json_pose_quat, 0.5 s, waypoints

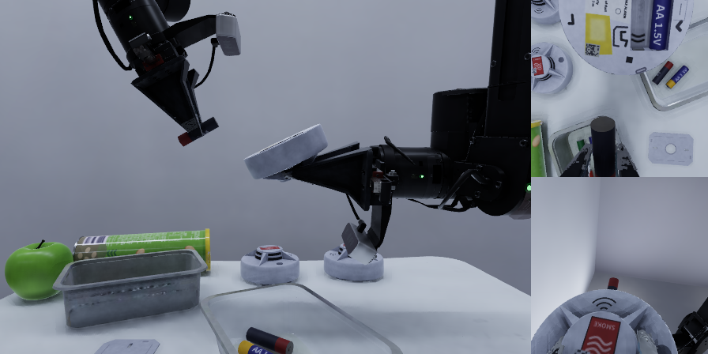R 344 -58 176, 9 100 3, -99 10 -13, 42. L 349 65 229, 8 -45 -89, -100 -5 -6, 13. Camera -46 -30 183, 100 3 -4, 3 -100 -2
{"right": {"position": [0.344, -0.058, 0.176], "rotation": [0.561, -0.502, 0.482, 0.448], "gripper": 0.042}, "left": {"position": [0.349, 0.065, 0.229], "rotation": [0.141, 0.700, -0.674, 0.190], "gripper": 0.013}}

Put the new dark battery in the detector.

{"right": {"rotation": [0.561, -0.502, 0.481, 0.448], "gripper": 0.000}, "left": {"position": [0.330, -0.018, 0.245], "rotation": [0.178, 0.689, -0.664, 0.230], "gripper": 0.000}}
